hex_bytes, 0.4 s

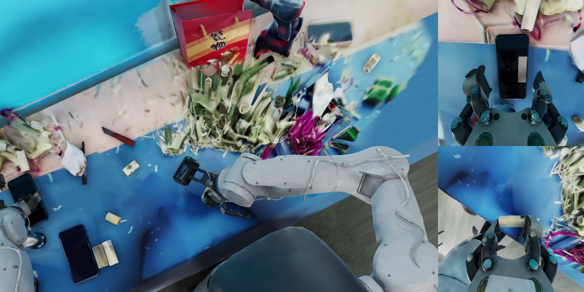R -23 1157 142, -34 94 1, 46 16 87, 53. L -565 1241 124, -22 88 42, 89 0 46, 92. Camera 1276, 0 97 23, 100 0 0

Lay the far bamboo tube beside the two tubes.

8DA63C92083485C657AA38008008008008008003B1
